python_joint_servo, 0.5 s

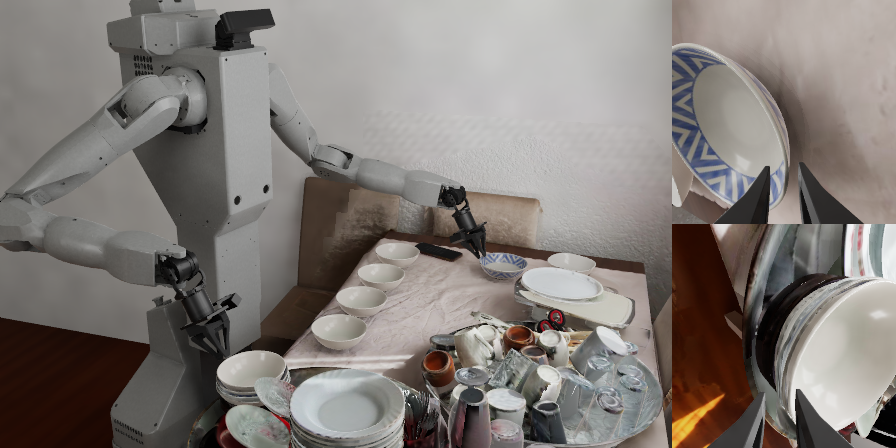R joints 38 -47 -12 122 43 -15 51, 381 -415 138, 52 2 -85, 85 -2 52, 20. L joints -1 44 5 -73 -48 -15 49, 566 615 58, 51 -1 -86, -86 1 -51, 19. Camera 1336 -1410 935, -52 78 -34, 84 55 0
right.servo_j([0.656, -0.818, -0.213, 2.131, 0.743, -0.269, 0.888])
right.gripper.move(0.020)
left.servo_j([-0.013, 0.762, 0.084, -1.273, -0.845, -0.262, 0.850])
left.gripper.move(0.019)

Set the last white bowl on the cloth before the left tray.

right.servo_j([0.624, -0.818, -0.185, 2.101, 0.752, -0.266, 0.869])
left.servo_j([-0.144, 0.803, 0.196, -1.444, -0.776, -0.227, 0.939])
left.gripper.move(0.020)
